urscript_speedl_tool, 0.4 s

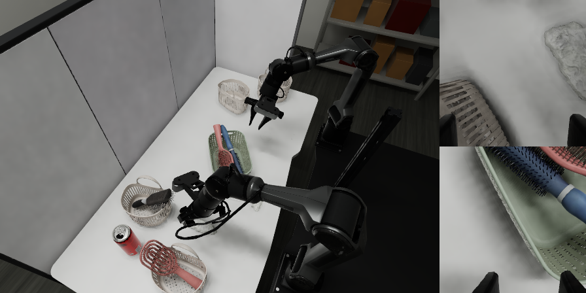R 134 712 659, -33 91 -25, -92 -25 31, 31. L -73 729 306, -37 93 0, 76 30 58, 60. Camera 897, 0 79 61, 100 0 0

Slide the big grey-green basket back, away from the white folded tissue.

speedl(in_tool([0.051, -0.010, 0.079, 0.12, -0.30, -0.62]), a=5) # right
rq_move(179) # right
speedl(in_tool([-0.059, 0.058, -0.038, -0.39, 0.06, -0.57]), a=5) # left
rq_move(98) # left
